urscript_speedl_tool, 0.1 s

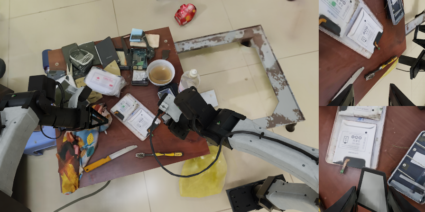R 40 665 178, -50 82 26, 53 5 85, 33. L -179 633 163, 73 68 7, 69 -73 -5, 36. Camera 768, 1 95 32, 100 -1 0

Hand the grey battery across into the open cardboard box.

speedl(in_tool([0.080, -0.045, 0.057, 0.61, 0.30, -0.80]), a=5) # right
rq_move(219) # right
speedl(in_tool([-0.009, 0.078, 0.178, -0.39, -0.08, -0.10]), a=5) # left
rq_move(161) # left
